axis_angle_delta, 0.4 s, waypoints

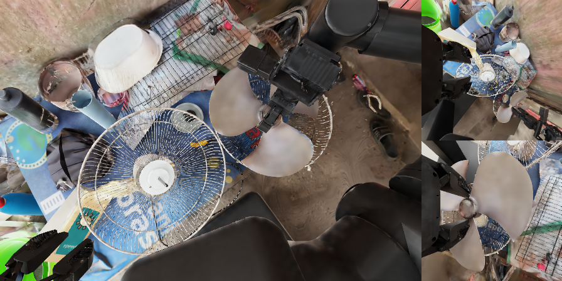R 276 -328 191, 9 -3 -100, 37 -93 6, 65. L 262 202 314, 35 -48 -80, -75 -66 7, 39. Camera 157 -37 793, 24 -17 -95, -57 -82 1

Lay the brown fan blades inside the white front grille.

right position: 1.8 -5.9 -7.0; rotation: -0.15 0.92 -0.35 17.6; gripper: 5.4
left position: 0.0 0.0 0.0; gripper: 4.0
